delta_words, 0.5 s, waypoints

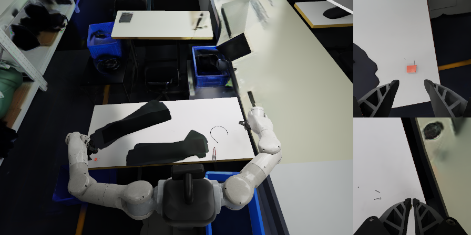R 493 1221 697, 4 98 20, 97 0 -23, 5. L -605 1196 487, -6 100 0, -17 -1 -99, 40. Camera 1271, -2 83 55, 100 2 0

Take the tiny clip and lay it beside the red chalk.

R right 0 tipaway 0 close 4 L right 206 up 23 away 129 tipaway 17 cw 20 tipright 23 open 1
